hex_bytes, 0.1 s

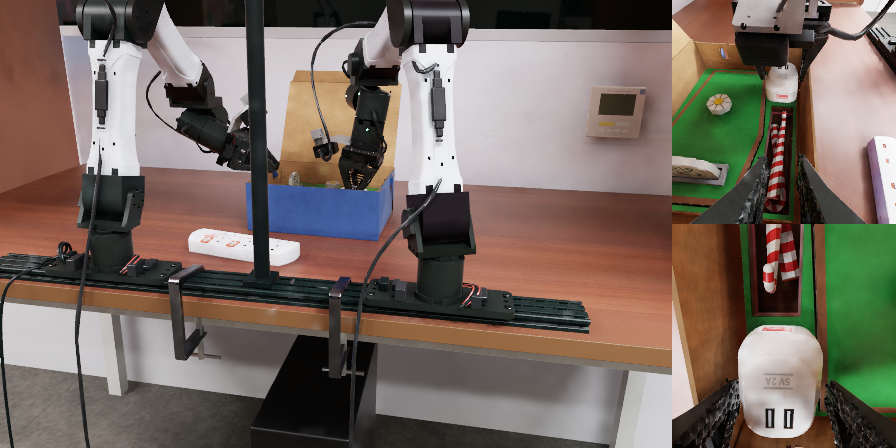R 40 284 1076, -17 99 3, 24 1 97, 53. L -124 239 1103, 89 42 -19, -20 -1 -98, 17. Camera 367, 0 31 95, 100 -1 0

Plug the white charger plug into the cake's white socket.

8117FF7BA8027FA7F067788B7CC7A382E7DA8407C3
